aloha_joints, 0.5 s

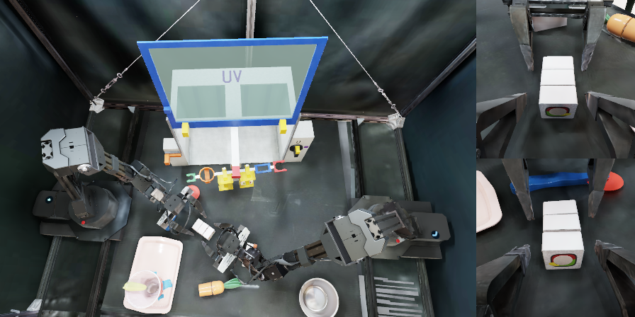R joints 23 40 14 73 -54 -37, -57 88 29, 49 80 -36, 85 -53 -1, 61. L joints 23 15 65 59 -56 -11, -26 134 31, -46 -74 -49, -86 52 1, 61. Camera -192 -4 1000, 39 2 -92, 6 -100 1
[0.395, 0.270, 1.136, 1.031, -0.974, -0.185, 0.98, 0.393, 0.697, 0.240, 1.276, -0.934, -0.639, 0.98]

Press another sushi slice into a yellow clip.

[0.326, 0.343, 1.099, 0.941, -0.956, -0.149, 0.99, 0.392, 0.713, 0.225, 1.275, -0.932, -0.640, 1.00]
